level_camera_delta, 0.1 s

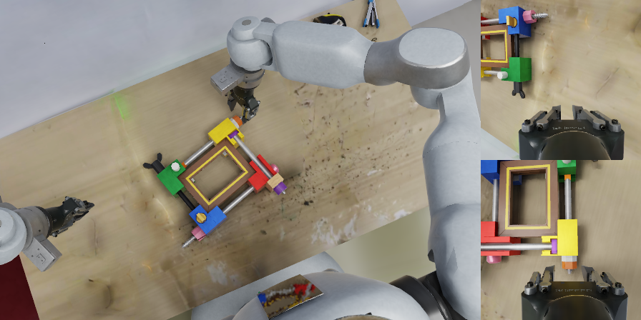R -6 1173 377, -10 98 -19, -64 8 77, 45. L -345 1101 132, 25 93 28, -68 37 -63, 20. Camera 1239, 0 98 22, 100 0 0

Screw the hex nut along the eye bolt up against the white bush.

R506453503506498507515 L500500500500500500501
